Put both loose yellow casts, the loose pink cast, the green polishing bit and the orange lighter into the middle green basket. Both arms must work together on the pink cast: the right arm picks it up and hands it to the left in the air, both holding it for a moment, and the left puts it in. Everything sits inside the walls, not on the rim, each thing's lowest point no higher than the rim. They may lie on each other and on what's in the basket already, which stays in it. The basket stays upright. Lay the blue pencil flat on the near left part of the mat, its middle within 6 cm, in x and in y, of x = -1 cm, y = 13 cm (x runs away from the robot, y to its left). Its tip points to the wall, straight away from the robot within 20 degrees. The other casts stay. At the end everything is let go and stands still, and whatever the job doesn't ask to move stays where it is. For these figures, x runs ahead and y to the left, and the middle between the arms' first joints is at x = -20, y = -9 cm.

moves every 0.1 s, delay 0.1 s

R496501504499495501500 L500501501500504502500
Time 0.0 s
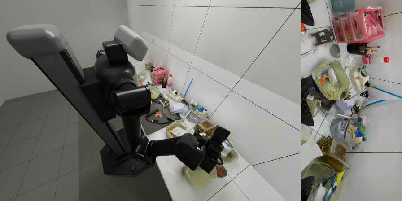C546 R592649314550558564579500439093e487643297 L462649496581557511512502401093e383632412

R493503508497491502500 L501502502500508503500
R485507516493480504500e506486461 L502504504500519507500
R477510524490469505500e513478448 L502507505500527510500e478473562
R470515528485462505500 L502508509503535513500e481461577
R466517533483458504500 L501511509504540516500
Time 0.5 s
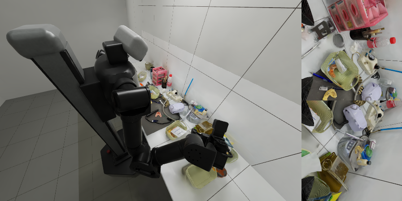C546 R586650321529565570593499463093e490638283 L463650496577564491487502401093e377626428

R466516534483456501500e536466463 L502511511507541516500
R467514534483455499500e542462468 L503511512508541514500
R466516532482456496500 L503511512510541513500e521445567
R466515534484456494500 L502510512512541511500e526438562
R468514534486455491500e545472502 L499512512514542510500
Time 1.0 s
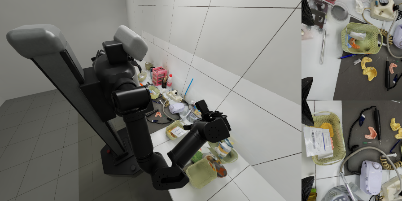C546 R567658340477587544588499548093e511621269 L465655501533584457417503444093e384600468

R470514534488455489500e545474510 L499514512514542509500
R471514533490455489500 L501515513513541505500
R473514535493454489500 L499516514513542504500
R476515536496454489500 L489519517514544505500
R479515535498454489500 L491522513513544504500e554484508
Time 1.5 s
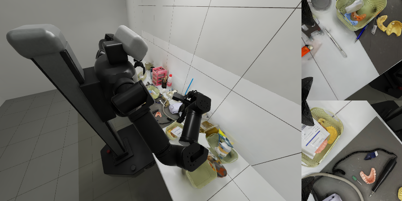C546 R553665358476597506523499597093e531613278 L468662507498595470402504519093e409565488

R481516534500454491500 L500522511510542498500
R482517534501454492500 L509517510508542494500
R483517535502455492500 L512515508506542492500
R483517535504454493500 L512516506505543490500
R485515531504459494500e514492542 L510515505503540490500
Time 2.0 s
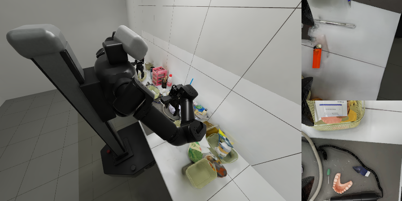C546 R543674376493600495441499581093e541612299 L467672514490599494442499581093e423563490

R486513528504465495500e513487537 L509514503502538491500
R493508518503475496500 L508510501501528493500
R495505512502485498500 L506506497500517495500
R499503505500494499500 L503503498500506498500
R499501502e505493503 L501501498
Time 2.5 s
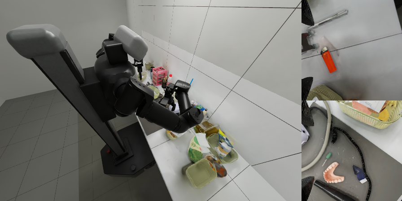C546 R538678386500600500411500545093e545610314 L470678516499600500484500599093e416565490

Re505493500
R502500499
hold
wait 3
R495504501500496500500 L500501501500496500500
R490508502500492501500 L500502502500492500500
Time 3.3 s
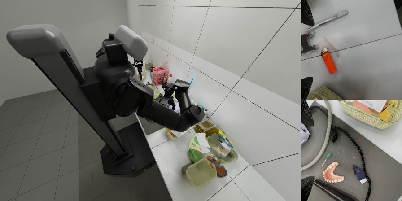C546 R537679387501600500410501544093e546609315 L470678516500600500483500599093e416565490

R475517504500482501484 L500504504500481500500
R465525505500474500484e498502522 L501506505500472500500
R462532505500474501487e495505524 L500508508500464500460
R473533503499477499495 L499510509501459500460
R484527501499488500500 L497511510501457501460
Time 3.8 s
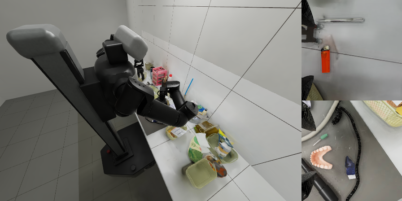C546 R525690389501600500400501509077e544611323 L471680517501600500440501580081e417567490

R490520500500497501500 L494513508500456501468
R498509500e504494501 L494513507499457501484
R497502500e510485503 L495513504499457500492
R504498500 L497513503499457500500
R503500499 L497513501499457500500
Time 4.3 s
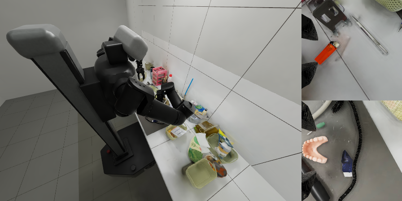C546 R521697390500600500400500503077e543613326 L472685522500600501402500518042e412572489

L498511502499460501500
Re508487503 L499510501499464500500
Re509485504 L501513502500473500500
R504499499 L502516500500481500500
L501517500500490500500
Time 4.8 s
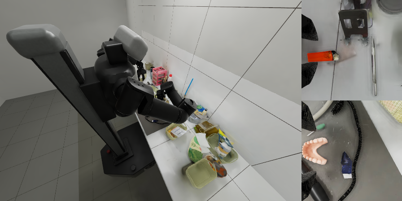C546 R521697389501600500400501502077e545609326 L471692524500600500415500448041e411574489

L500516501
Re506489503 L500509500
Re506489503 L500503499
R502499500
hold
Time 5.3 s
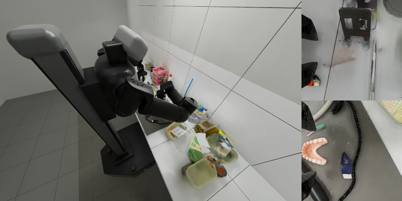C546 R521697389501600500400501502077e546607327 L471697524500600500418500443041e415574490

hold
L493499500
L486497499
L468492499
L456488498500498500500
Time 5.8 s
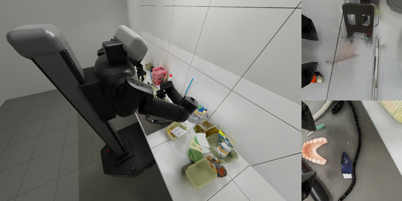C546 R521697389500600500400500502077e547606327 L467696524500600500417500444041e410575489

L457494498499497499500
L466500497
L481508499
L493514499
L498509500
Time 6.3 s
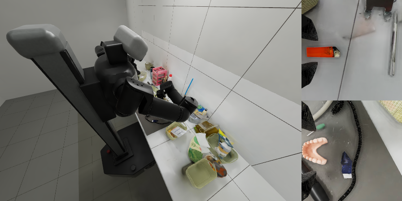C546 R521697389500600500400500502077e547606327 L451696524501600500419501442041e393579483

L497504499
hold
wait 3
R500505501 L499509500500498501500
R500509501 L499517500500497501500
R498516500 L497518500
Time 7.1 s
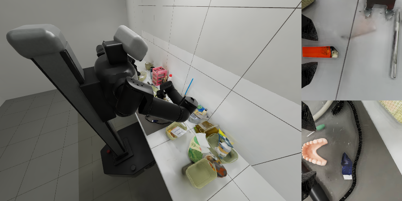C546 R522698390501600500400501502077e546606327 L451699524501600499420500440041e397578484

R498521500e497503505 L496517500
R498517500e499500506 L497510500
R501510499 L498503500
R501504500499500500468 L499500500500500500468
R499502500499500501468 L500500500500500500468
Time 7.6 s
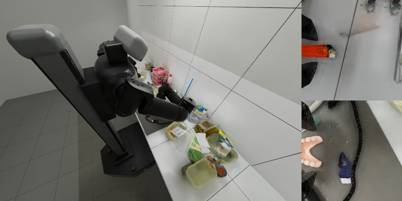C546 R522705390501600500400501502074e545608328 L450705524500600500420499440037e403577487

R498501500500500501475 L500500501500500500476
R500500499500499500484 L500500500500500500486
R499500499500500500484 L500500500500500500486
R499500500500500500483 L500500500500500500486
R499501500
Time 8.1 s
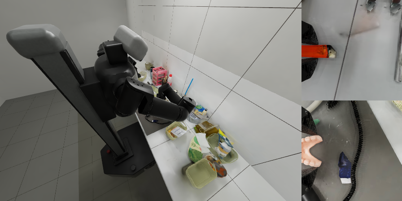C546 R522705390500600500400500502063e545608329 L450705524500600500420499440024e402577486

R500494500 L500493500
R500487500 L500485500
R501476501499504500490 L508467495500504499490
R501469503497509499490 L516453490500508499490
R501473506494519500490 L530443482499514499490
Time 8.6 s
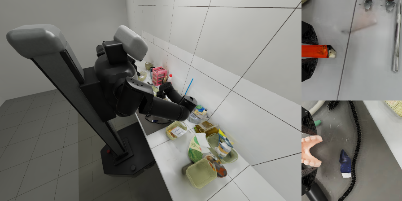C546 R521699389499600498400499507063e547606329 L449696522497600499417497444024e396578484

R500480507492527501490 L537439476498519501490
R501481508489535503490 L547452467498526502490
R498478509488540505490 L553467461499531503490
R498477510489541507490 L555484454499535505490
R497477511490541509490 L556494453500537506490
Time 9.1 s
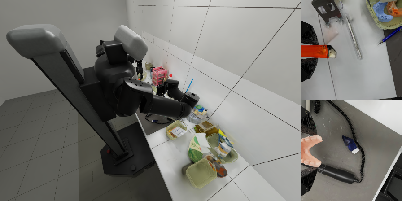C546 R519687394487598484422500562063e548602330 L469674505491600498402491484024e400575485

R497480515490540513490 L554500451501537507490
R495483518491539516490 L553501450501537507490
R497489522493539519490 L551502452502535507490
R495492525495538522490 L550502456503533506490
R496493527498538524490 L537514468502525504490
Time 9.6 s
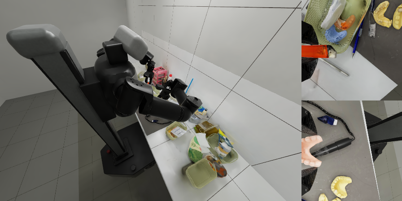C546 R516678403449585492484500599063e547605325 L496674481481598509413479546024e435565490

R496493527502537524490 L524526480502517502490
R497494526505537523490 L507537493501508502490
R496493526507538522490 L498541499
R495493525511537521490 L493532504e505519498
R494492524514536520490 L495520503e501514499
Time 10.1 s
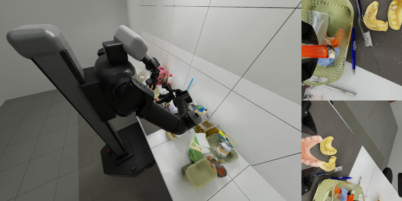C546 R515675418429559538546499589063e543613312 L505687474482597515426476562024e454568485

R494494520513532517490e463531462 L500508500
R494495517513527513490e461529470 L501502500
R495495512510519508490
R496499505505511506490
R499497503503505503490
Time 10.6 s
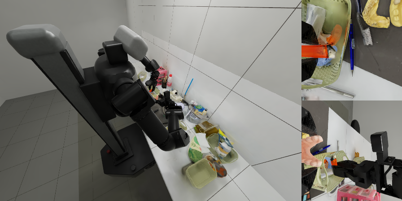C546 R513672429451528583586500551063e527626295 L503692475480597515426475562024e455572485

R499498501
R500498501
R500497501
R500498501
R500498501
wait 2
L500500500500500500514
L500500500500500500512
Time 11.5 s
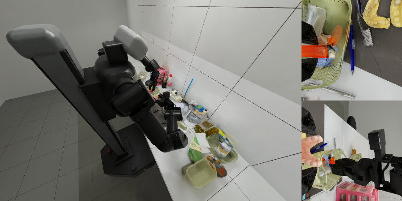C546 R513671429453526584588501548063e525627294 L503692475481597515426476562025e455572485

L500498500500500500509
L500497500
L500491500
L499486500
L500468499
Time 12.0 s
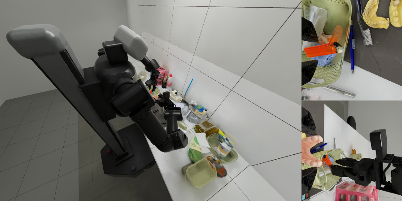C546 R513671429453526585588501548063e525627294 L503690475481597515426475562034e454570486

L501453497500501499500
L508453480496505493500
L510460463492509490500
L512469445487513488508
L516475435484515485508
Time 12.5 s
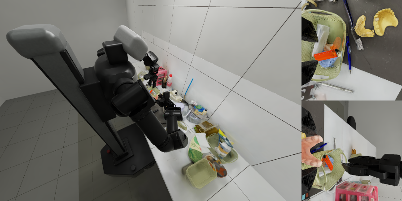C546 R513671429453526585588501548063e525627294 L506671464491599509430488570035e445563488

L515479433483516486506
L514480434483516488500
L512491448487512491500
L508503460491508494500
L505521474495504497500
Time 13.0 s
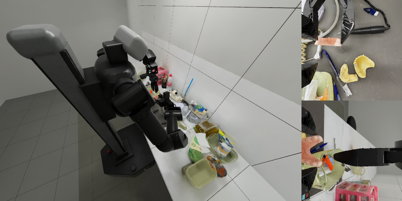C546 R513671429453526585588501548063e525627294 L514663433512597481451522584041e444563488

L504533484
L501536490
L500534491
L500525494
L499517496
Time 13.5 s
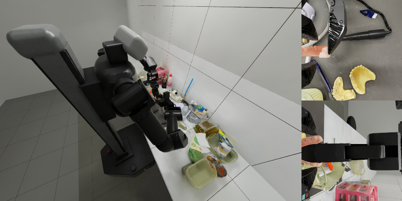C546 R513671429453526585588501548063e525627294 L517676426514596478453526584041e451569487

L499508499500500501465
L498504500500501501465
L499502500500500500474
L498501501500500501486
L498501501500500501486
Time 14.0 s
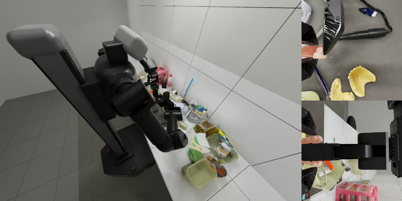C546 R513671429453526585588501548063e525627294 L517680425513596477454526585022e454571486

L498501501500500501486
L498501501
hold
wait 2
R501499500500500499520
R501499500500500499520
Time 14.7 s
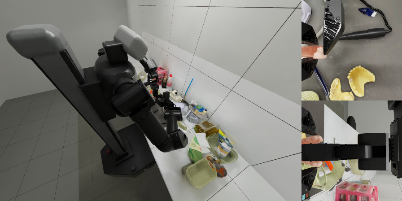C546 R513671429453526585588501548063e525627294 L517680425512597477453526585022e454571486

R502499499500500500516
R503501497500500500507 L503499499
R504500493 L501497505501499500490
R505499489 L500495510502498500490
R512496474 L497493526505496502490
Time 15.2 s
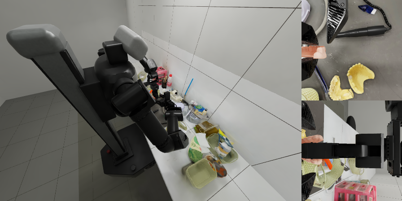C546 R514670428453525585588500548081e526626292 L516680426511597478453524585022e453570486

R518493461499499500500 L494493539507495504490
R524498446496499498500 L493496554509493505490
R523501438495497497500 L492499563510491506490
R522505434494496496500e495475462 L493505558509491506490
R522506435493497496500e493475465 L494510549508493505490
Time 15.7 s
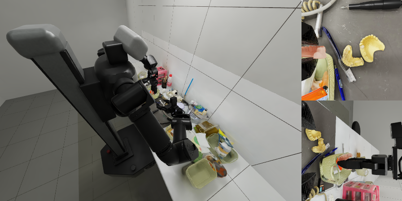C546 R524668403451530582586500552081e527615277 L512679450504600493442508581022e448567488

R523505435494497497500 L495524531505496503490
R523505434494497497500 L497536517503498502490
R524507433493497496500 L497540505
R523506432493497496500 L499537501
R523506433493497496500 L499526500
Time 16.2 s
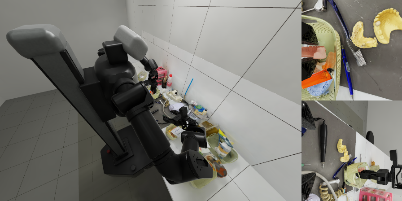C546 R535669370448542574582499558081e525601263 L511693461500600500438500578022e451572487

R522507433493497496500e494482486 L498517500
R520506441494497496500e494488490 L501508500
R518506449495498497500 L501503500
R512504465496499498500
R508503477
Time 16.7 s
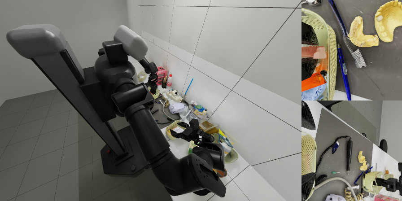C546 R545671341447552567578500563081e524593257 L510699461499600500438499578022e454575485

R503502490
R501503496
hold
hold
hold
L500500500500500500514
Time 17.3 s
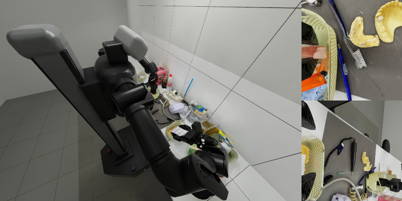C546 R547672337447553567578500562081e524592257 L510699461499600500438499578022e454575485

L500500500500500500512
L500498500500500500510
L500497500
L500492500
L499488500
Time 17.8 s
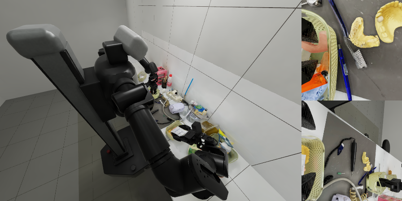C546 R546672337447553566578500562081e524592257 L510699461500600500438499578032e454574486

L500472500
L500457500
L506456494
L507462488
L511479471499502499500
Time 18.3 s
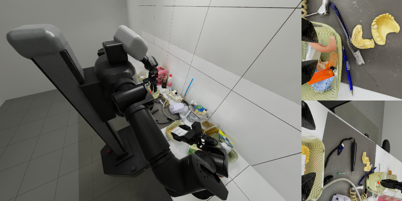C546 R546672337447553566578500562081e524592257 L510683460499600500438499578032e450568487

L517492458499503499500
L518502442500505500530
L520505435500506500530
L520507432499506500522
L521507433499505500509
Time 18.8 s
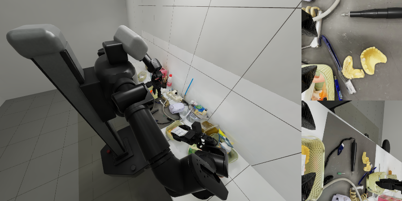C546 R546672337447553566578500562081e524592257 L518681439500600500441500581054e461568482

L521507433500505501500
L522506433500505500500
L521510436500505500500
L518514440499505500500
L513525457499505500500e520531468
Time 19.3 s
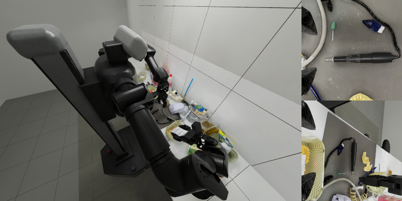C546 R546672337447553566578500562081e524592257 L529685406500600500448500585062e484575465

L508534473500504500500e511535475
L502530488
L500520494500501501500
L500510500
L498504500e497508501
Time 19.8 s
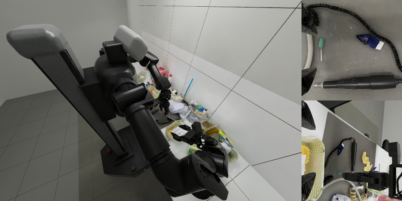C546 R546672337447553566578500562081e524592257 L534698393500600500452500588062e490588453

Le497506502
hold
hold
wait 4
L501502500497501499500
L502504499495502498500
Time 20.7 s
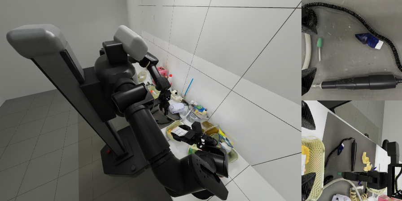C546 R546672337447553566578500562081e524592257 L534699393500600499453501588062e489590453

L502512501496501498500
L501519500497501498500e492518502
L498517500e493519500
L498512498
L501505498500500500472
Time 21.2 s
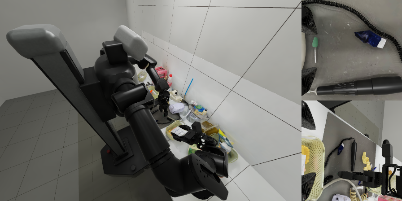C546 R546672337447553566578500562081e524592257 L534705393503600494455507589062e486595455

L501502498500500500472
L500500498499500500478e497506501
L499501498499500500484e496506501
L499501500500500500484
L499501500500500500484
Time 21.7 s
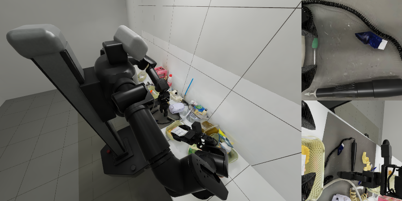C546 R546672337447553566578500562081e524592257 L535705393503600493455507589051e485596455

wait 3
L499494501
L499486501
L498470508
L497457516
L491450531501500500490
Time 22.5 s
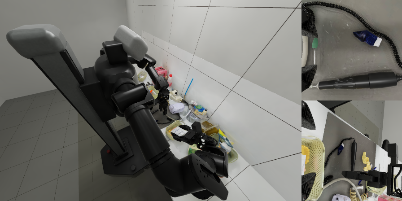C546 R546672337447553566578500562081e524592257 L532698395502600494455507589051e483593460

L486447541
L481459552501499499490e461475542
L479473560e455480539
L474488564502499500490
L474494566502498500490
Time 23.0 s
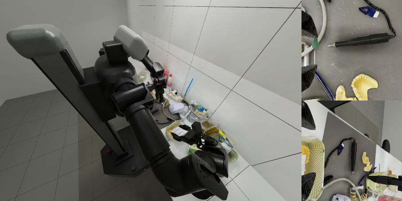C546 R546672337447553566578500562081e524592257 L522680419502600496455505589051e467580478

L472498565502498501490
L473499567
L474499566501498501490
L474499566502498501490
L480508552
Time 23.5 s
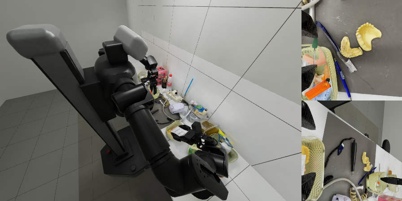C546 R546672337447553566578500562081e524592257 L508679452500600498454501589051e445575488

L485517539501498500490
L491529520
L496537509
L497529500
L498518500
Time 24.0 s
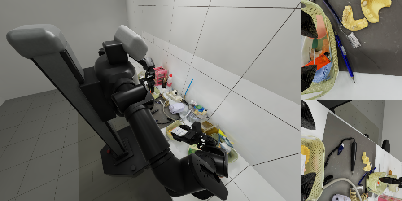C546 R546672337447553566578500562081e524592257 L503691466500600500452500588051e440577489

L501508500
L501503500
hold
hold
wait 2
L501499500500500500514
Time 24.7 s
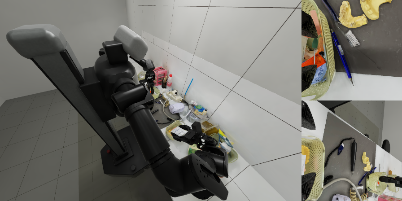C546 R546672337447553566578500562081e524592257 L503695466499600500452500588051e442579489

L501499500500500500510
L501498500500500500507
L501496500
L500492500
L500489500
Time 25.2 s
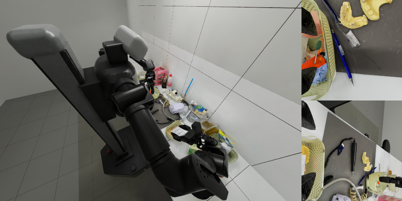C546 R546672337447553566578500562081e524592257 L503694466499600500452500588060e442579489

L500475500
L500462500
L503464494501492499500
L503474488501486499500
L500489476500477499470
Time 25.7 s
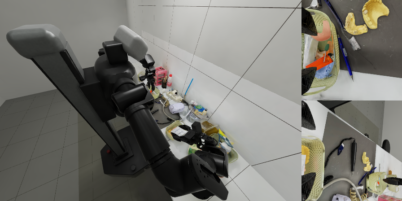C546 R546672337447553566578500562081e524592257 L503682465499600500447499585060e437575490

L500498470500468499471
L497504462498466500477
L496503473498479501491
L497503472499479501500
L499502481500481500500
